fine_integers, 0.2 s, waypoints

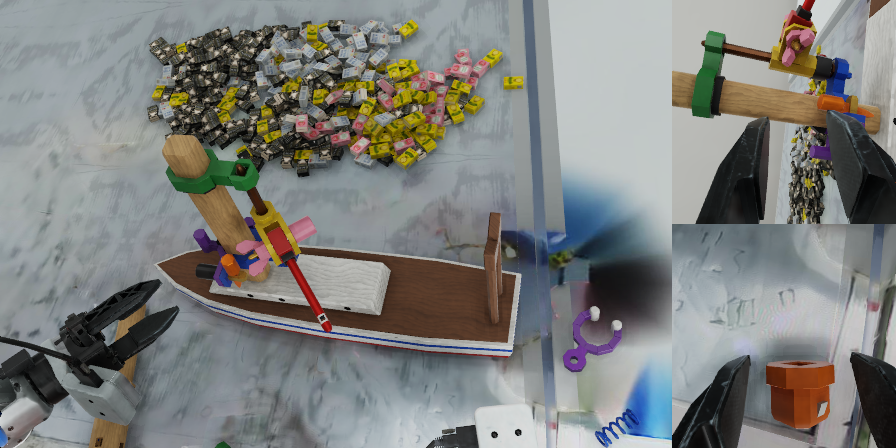R 182 -188 16, 61 12 -78, 17 -98 -1, 54. L 272 137 172, 72 -69 -9, -22 -11 -97, 29. Camera 0 -198 717, 53 25 -81, 14 -97 -21
18188,-18812,1605,-28904,-2471,-10123,5437,27215,13729,17170,-10323,17931,-18166,2882

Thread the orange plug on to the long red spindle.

18311,-18698,1398,-28890,-2536,-10134,5488,27203,13716,17159,-10325,17940,-18165,2985
